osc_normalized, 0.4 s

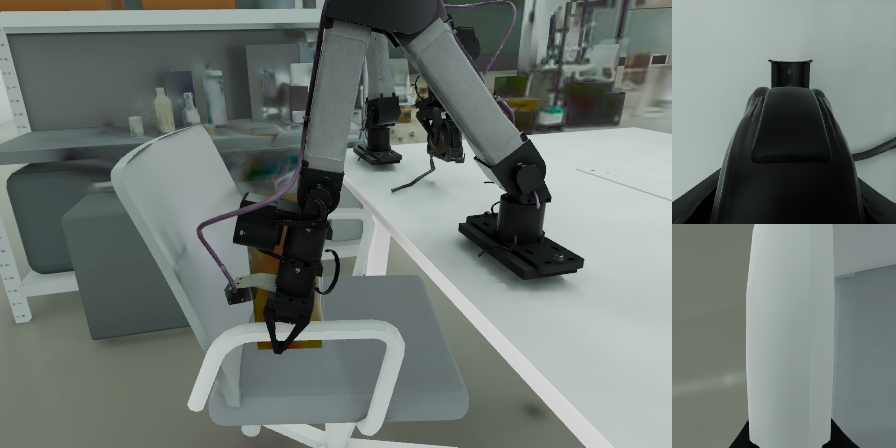R -359 -288 -110, -29 -6 -96, 22 97 -12, 17. L 67 59 110, 3 -29 -96, -98 -17 3, 48. Camera -401 -880 302, 21 91 -36, 97 -23 -3

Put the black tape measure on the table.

[0.032, -0.023, 0.014, 0.010, 0.056, 0.044, 1.00, 0.195, 0.074, -0.014, -0.003, 0.007, 0.153, 0.86]
